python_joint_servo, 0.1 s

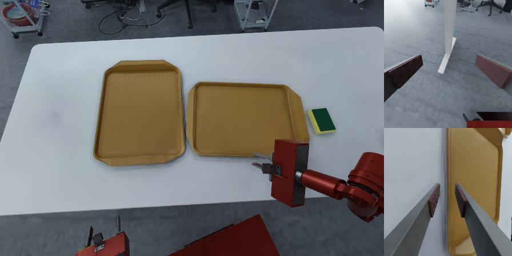R joints 135 -88 -118 -110 14 114 -36, 469 -165 58, 57 13 -81, 80 -34 50, 26. L joints -68 -90 103 -105 20 37 -22, 489 395 -164, 75 -1 -66, 1 -100 2, 94. Torso joints 583. Base. Camera 373 130 711, 38 -19 -90, -37 -93 4
right.servo_j([2.363, -1.541, -2.059, -1.925, 0.249, 1.997, -0.632])
right.gripper.move(0.026)
left.servo_j([-1.194, -1.572, 1.803, -1.837, 0.357, 0.646, -0.388])
left.gripper.move(0.094)
torso.move(0.583)
base.move(0.000, 0.000, 0.000)

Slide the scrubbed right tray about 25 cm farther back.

right.servo_j([2.360, -1.539, -2.062, -1.913, 0.249, 1.982, -0.632])
